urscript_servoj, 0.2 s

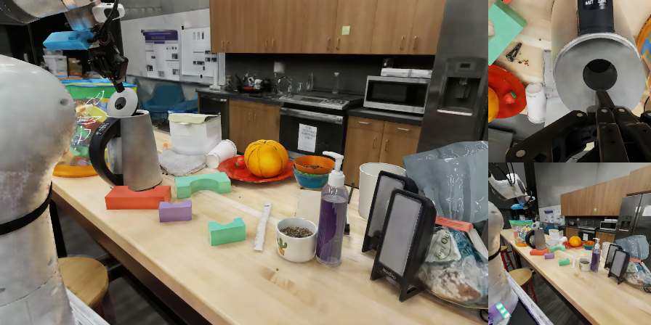R joints 9 -10 35 -129 -13 139 46, 436 381 292, 37 5 -93, -11 99 1, 0. Camera -91 -404 376, 77 54 -33, 57 -82 -1
servoj([0.1623, -0.1666, 0.6054, -2.2445, -0.2217, 2.4266, 0.8050])
rq_move(255)

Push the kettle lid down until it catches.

servoj([0.1292, -0.0257, 0.6183, -2.1673, -0.3401, 2.4527, 0.8756])
rq_move(254)
